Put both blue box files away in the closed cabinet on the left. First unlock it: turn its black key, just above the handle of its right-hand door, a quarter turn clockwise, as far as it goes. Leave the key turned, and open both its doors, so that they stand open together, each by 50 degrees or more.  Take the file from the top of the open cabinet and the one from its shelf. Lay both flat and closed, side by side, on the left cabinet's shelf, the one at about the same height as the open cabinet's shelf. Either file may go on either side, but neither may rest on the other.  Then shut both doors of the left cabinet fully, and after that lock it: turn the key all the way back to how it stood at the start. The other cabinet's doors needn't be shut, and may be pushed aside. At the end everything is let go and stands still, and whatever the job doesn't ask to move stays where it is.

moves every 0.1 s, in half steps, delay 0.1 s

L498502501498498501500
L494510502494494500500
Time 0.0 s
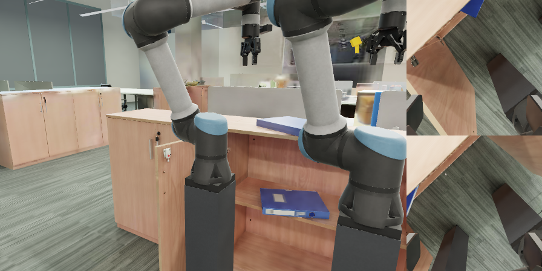C513 R656494484497600500529501404085 L551492547500600498528498404085

L488522503485486500500
L483534507477478498500
L477546508468470498500
L472552512462464496500
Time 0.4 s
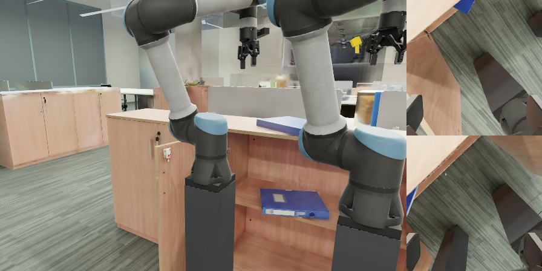C513 R656494484497600500529501404085 L549496548503599486540486409085

L467556515457456493500
L465556522453450488500
L460556528450444483500
L456554537448438477500
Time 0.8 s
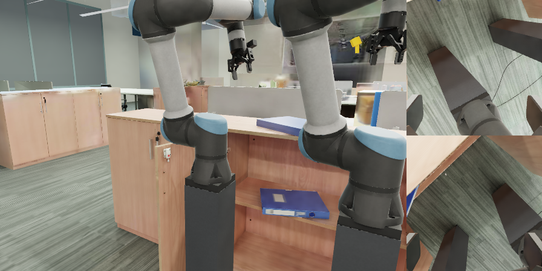C513 R656494484497600500529501404085 L543506552518590461562459433085

L449550547449432472500
L442544555452428468500
L431540565455426465500
L418538572460422461500
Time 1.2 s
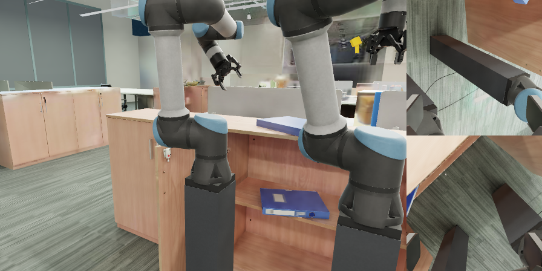C513 R656494484497600500529501404085 L533513562555569453570431481085

L405536578464420460500
L391532579468420459500
L378530577472422460500
L370530569477426463500
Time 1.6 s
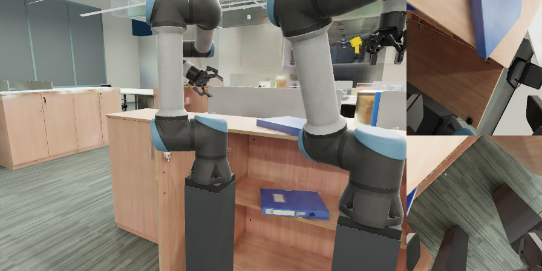C513 R656494484497600500529501404085 L513519577588543479547416527085

L366530555482430465500
L369530544487436468500
L378528531490444472500
L396526522492456477500
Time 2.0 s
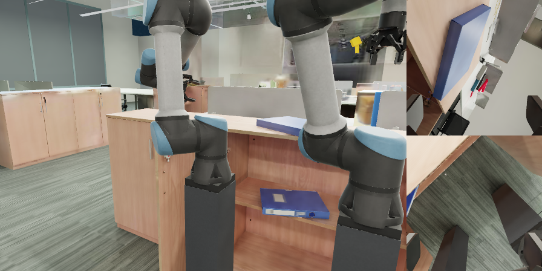C513 R656494484497600500529501404085 L489523587596523516513413548085

L421522513493468483500
L452516505495480491500
L479508499497490497500
L495506497
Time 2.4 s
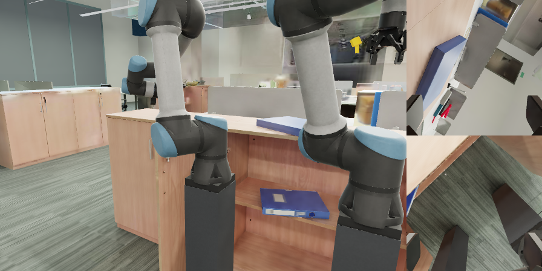C513 R656494484497600500529501404085 L478526589594517530499414551085

hold
hold
hold
hold
hold
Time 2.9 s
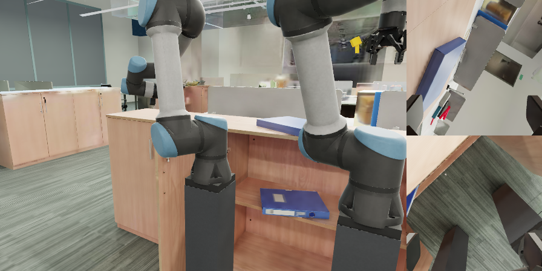C513 R656494484497600500529501404085 L478526588594517530499414551085

hold
L494502510496496495500
L477512537488488485500
L450530576474476472500
L421556613462464459500
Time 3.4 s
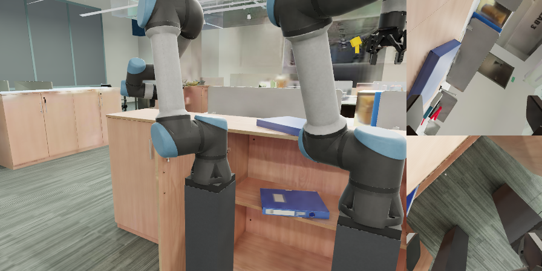C513 R656494484497600500529501404085 L475528594593512535488419557085

L394584637451454449500
L372616647445448442500
L356648641442446439500
L352674625442446441500
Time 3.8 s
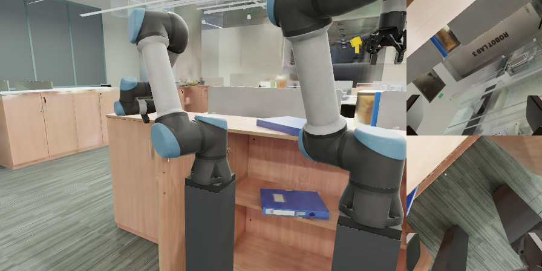C513 R656494484497600500529501404085 L453548620579497562445452568085

L357686599445448444500
L375678574452454453500
L401650548463464464500
L439600527477478477500
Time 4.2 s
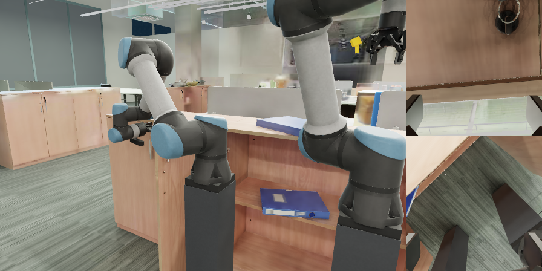C513 R656494484497600500529501404085 L429579634556499583417494556085

L472548512491490490500
L493512504
hold
hold
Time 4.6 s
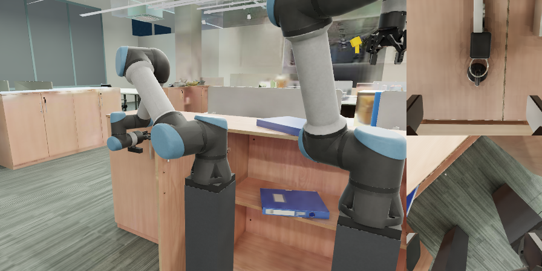C513 R656494484497600500529501404085 L426585636552500585415500552085

hold
L502500508500500500460
L506498513500500500460
L509498516500500500460
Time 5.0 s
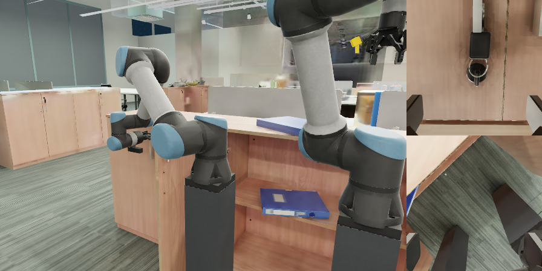C513 R656494484497600500529501404085 L426585637552500585415500552070

L506500513500500500460
L506498513500500500462
L506498513500500500472
L508498514500500500482
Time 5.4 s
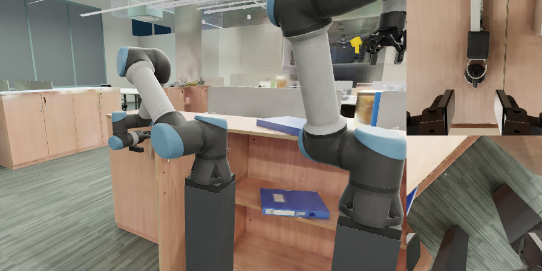C513 R656494484497600500529501404085 L427585639552500586414500552019

L508498514
L508500512
L506500509
L504500507
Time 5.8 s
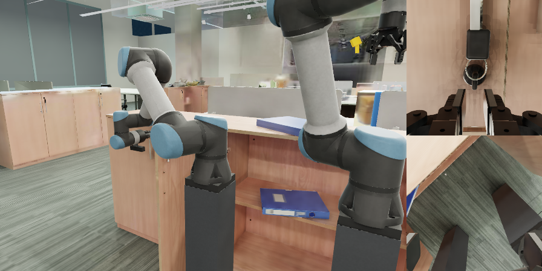C513 R656494484497600500529501404085 L428584641552500586414500552017

L504500507
L506500509
L506502509
L506502509
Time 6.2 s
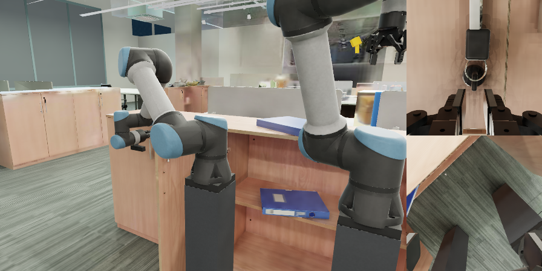C513 R656494484497600500529501404085 L429584642552500586414500552017

L504502507
L506500507
L504500507
L506500507
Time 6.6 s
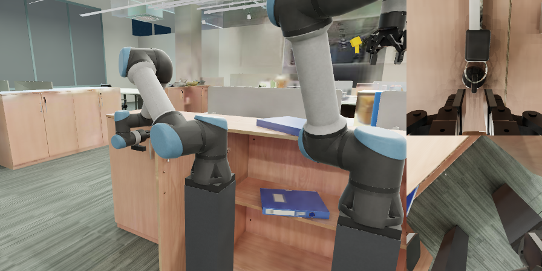C513 R656494484497600500529501404085 L429584643552500586414500552017

L504502507
L506502507
L506502507
L506500507
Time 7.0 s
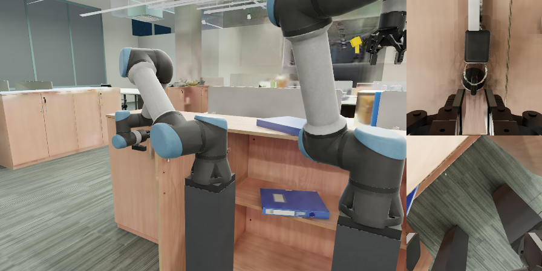C513 R656494484497600500529501404085 L430584643552500586414500552017

L506500507
L504500505
L503500503
hold
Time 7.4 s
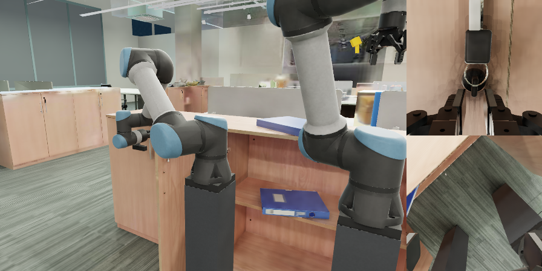C513 R656494484497600500529501404085 L430584644552500586414500552017

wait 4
L501502502500500500494
L501502502501500502494
L500500500501500502492
hold
hold
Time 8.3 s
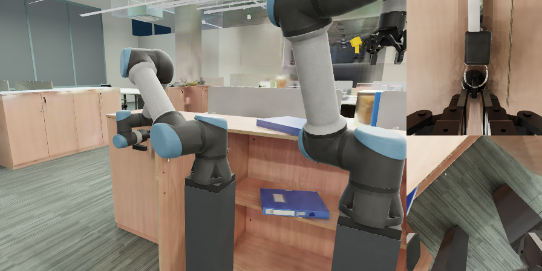C513 R656494484497600500529501404085 L430584644552500586414499552009

hold
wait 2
L500500500500500500495
L500500500499500498495
L500500500499500498494
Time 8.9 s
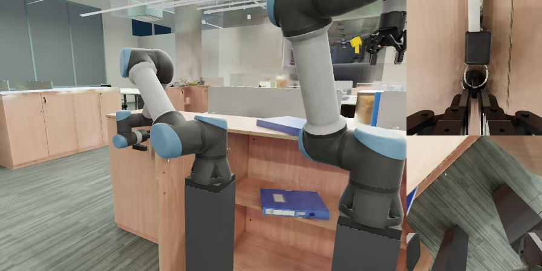C513 R656494484497600500529501404085 L430584644552500585415500552006

hold
L500500500500500500494
L500500500500500500494
hold
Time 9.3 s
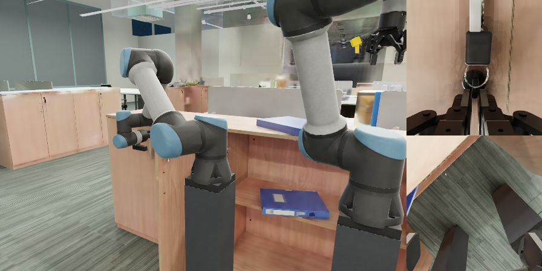C513 R656494484497600500529501404085 L430584644552500585415500552006

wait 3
L501500498508500514494
L503500495516500529494
L505500495523500537494
L505500496523500537494
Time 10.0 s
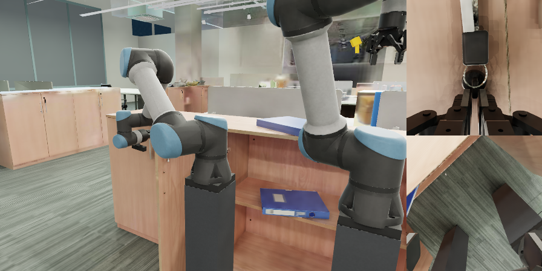C513 R656494484497600500529501404085 L431584644552500585416484551006

L505500496523500537494
L505500496523500539494
L505502496523500537494
L505502496523500537494
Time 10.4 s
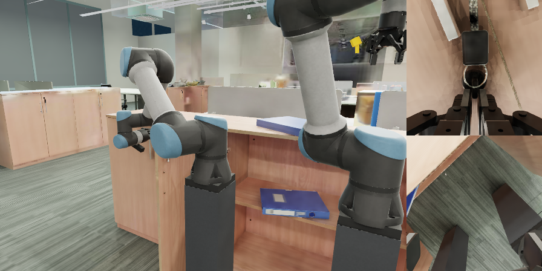C513 R656494484497600500529501404085 L432585643552500585423457547006

L505502496523500537494
L505502495523500539494
L505504496523500539494
L505504496523500539494
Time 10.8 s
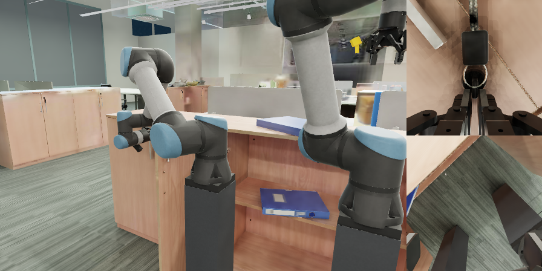C513 R656494484497600500529501404085 L432585643552500585437433539006

L505504496523500537494
L505504496523500537494
L505504496522500535494
L503506497522500535494
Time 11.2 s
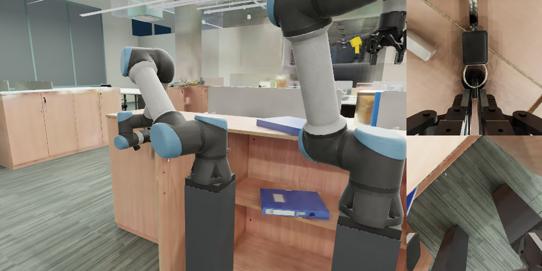C513 R656494484497600500529501404085 L433586642552500585455415528006

L504504499515500525494
L504504499515500525494
L504504499516500527494
L503504497515500525494
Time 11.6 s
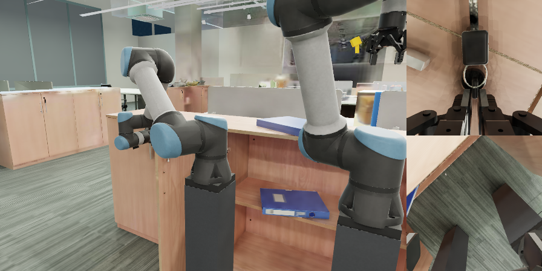C513 R656494484497600500529501404085 L433586642552500585471406518006

L504504499515500525494
L504506499518500526494
L502504499515500525494
L502506499515500525494
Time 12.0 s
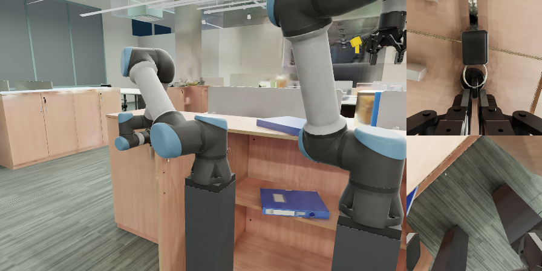C513 R656494484497600500529501404085 L434587642552500586487401508006

L502506499516500529494
L502506499515500525494
L502504499512500520494
L502504499511500518494
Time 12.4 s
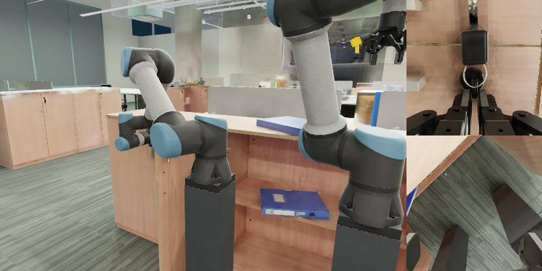C513 R656494484497600500529501404085 L434587642552500586501400500006

L502504499510500514494
L502504501504502507494
hold
hold
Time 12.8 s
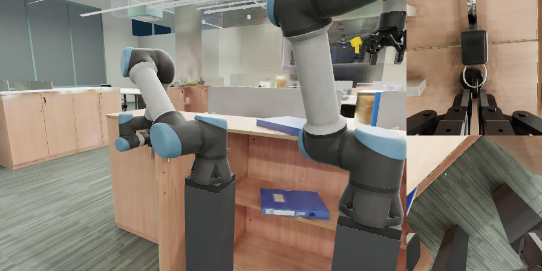C513 R656494484497600500529501404085 L434588642552500585507400496006

hold
hold
L500502500500500500528
L499502498500500500528
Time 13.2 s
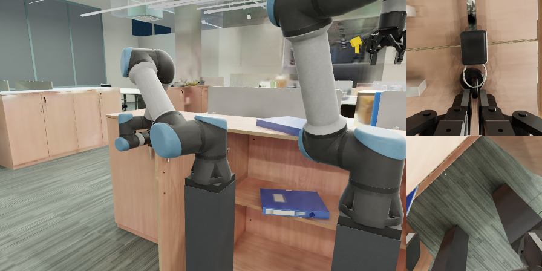C513 R656494484497600500529501404085 L434588642552500585508400496006

L499502496500500500528
L498502494500500500518
L492504488500500500506
L489506482
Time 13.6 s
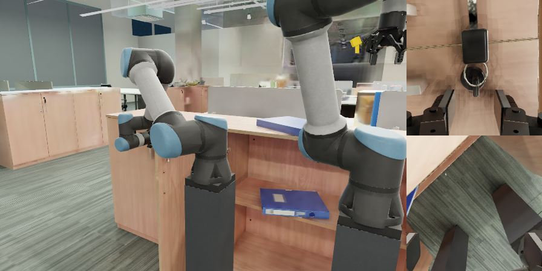C513 R656494484497600500529501404085 L434588641552500585508400495034

L485508477498498499500
L485508477497498497500
L486510481489494489500
L489510489481490482500
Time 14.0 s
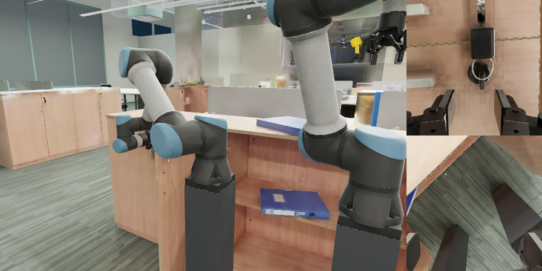C513 R656494484497600500529501404085 L431590638551501586505400498034

L490510494473486476500
L491508498470486475500
L494506500468486474500
L494506502468486474500
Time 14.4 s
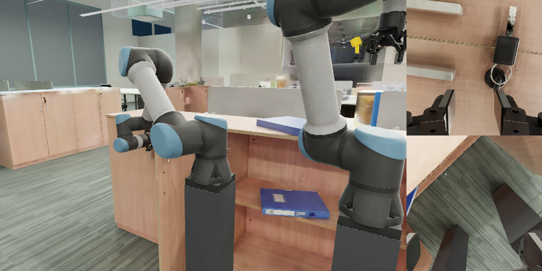C513 R656494484497600500529501404085 L430593637545510589489402517034

L493502504470484473500
L493502504470484473500
L493500504470486473500
L493502504468486474500
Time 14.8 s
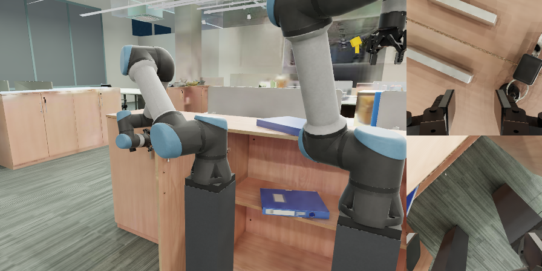C513 R656494484497600500529501404085 L429596637539521590469411534034

L493502504470486475500
L493502504468484475500
L493502504470484473500
L493502504468484474500
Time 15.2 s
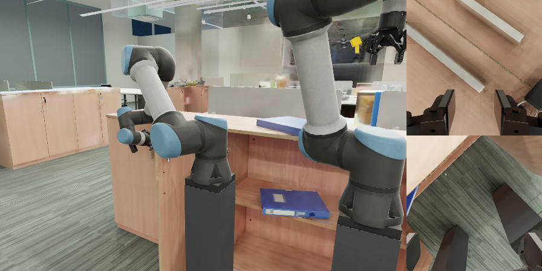C513 R656494484497600500529501404085 L428598637535534587452427548034

L495502504470486473500
L494506502468486474500
L494508502470486473500
L494510502468484474500
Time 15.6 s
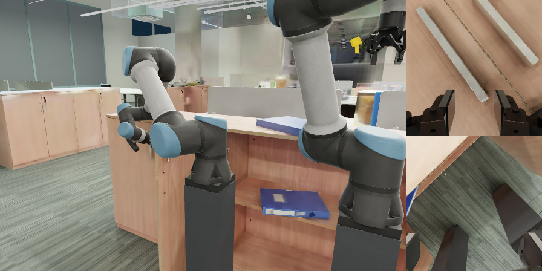C513 R656494484497600500529501404085 L428599637534545583436447555034

L494510502468484474500
L494512502467484472500
L494512502468486474500
L496512501468486474500
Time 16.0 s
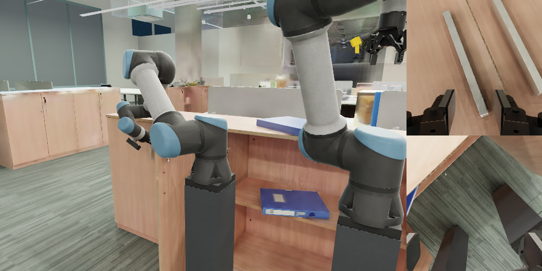C513 R656494484497600500529501404085 L427602637535555576423471557034

L496512501468486474500
L496512501470486473500
L499512504478488479500
L502510508484492488500
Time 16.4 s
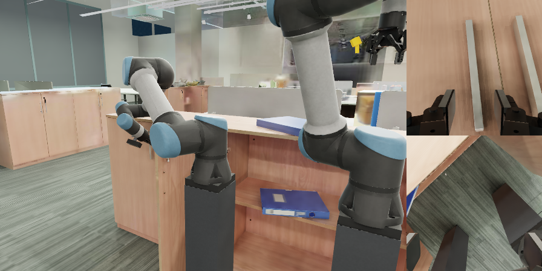C513 R656494484497600500529501404085 L426604637539563567416495553034

L503508510492496492500
L503506510495498495487
L505506509498498499487
L505504509498498501487
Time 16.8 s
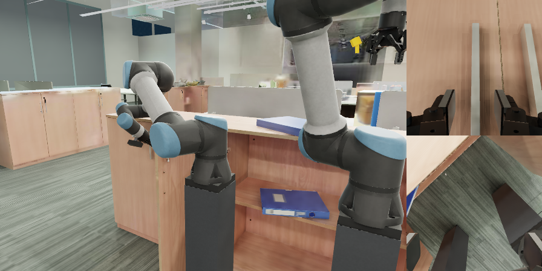C513 R656494484497600500529501404085 L427605639540564566415500552022

L505504509
L504502507
L504502507
L501502504
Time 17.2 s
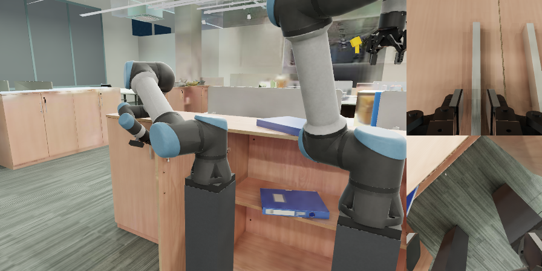C513 R656494484497600500529501404085 L428606640539565565414500552021

L499502504
L499502504
L502502506
L502502506
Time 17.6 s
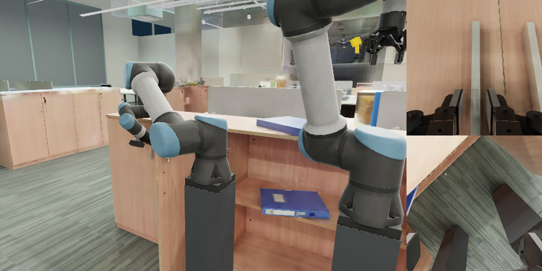C513 R656494484497600500529501404085 L429607641539565565414500552021

L502502506
L502502506
L502502506
L502502506
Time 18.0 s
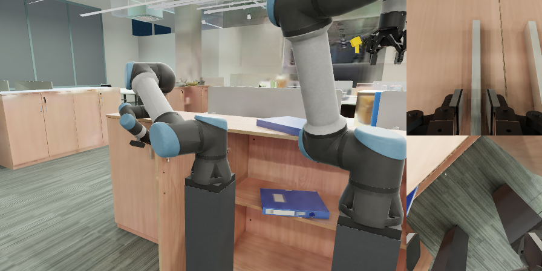C513 R656494484497600500529501404085 L429607642539565565414500552021

L502502506
L502502506
L502502506
L499502504
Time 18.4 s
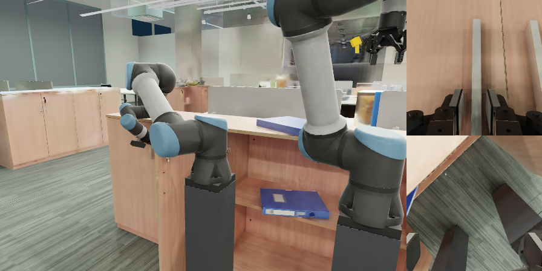C513 R656494484497600500529501404085 L430607642539565565414500552021

hold
L499500502
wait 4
L501500502500500500494
L500500500500502500494
L500500500500502500491
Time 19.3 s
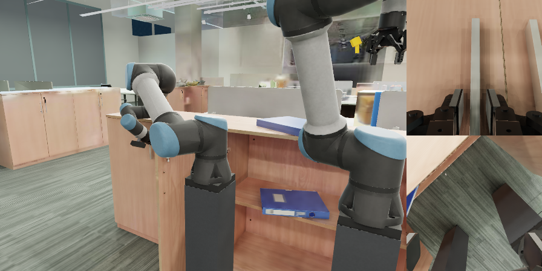C513 R656494484497600500529501404085 L430608643539565565414500552015

hold
L500500500500500500495
hold
hold
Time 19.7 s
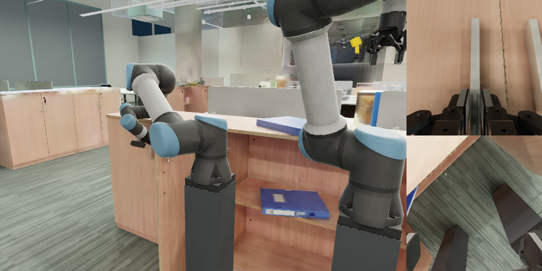C513 R656494484497600500529501404085 L430608643540565565415500552010

hold
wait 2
L500500500500500500494
L500500500500500500494
L500500500500498500490
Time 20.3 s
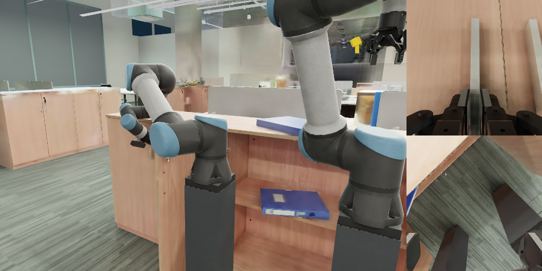C513 R656494484497600500529501404085 L430608643540565565415500552009

L500500500500498500491
L500500500500500500491
L500500500500500500491
hold
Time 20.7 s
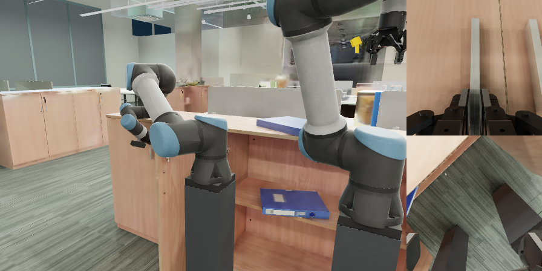C513 R656494484497600500529501404085 L430608643540565565415500552009

hold
hold
hold
L495500491500498500491
L491500482500494500491
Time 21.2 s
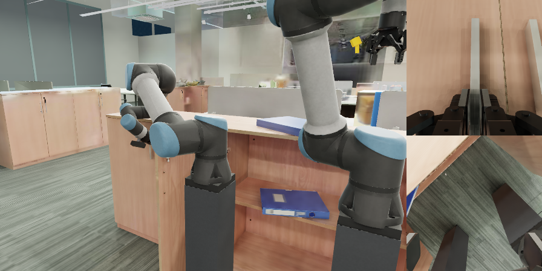C513 R656494484497600500529501404085 L429608643539564566414500551009

L488500472500492500491
L488500470500490500491
L488500470500492500491
L488500470500490500491
